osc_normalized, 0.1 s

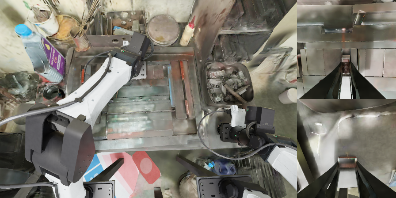R 212 -302 -12, 21 -2 -98, -10 -100 0, 39. L 470 76 33, 35 3 -94, 2 -100 -3, 19. Camera 194 29 605, 26 -2 -97, -4 -100 1

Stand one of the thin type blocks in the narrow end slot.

[0.031, 0.011, 0.128, 0.007, -0.038, 0.022, 1.00, 0.000, 0.000, 0.004, 0.000, 0.000, 0.000, 0.32]
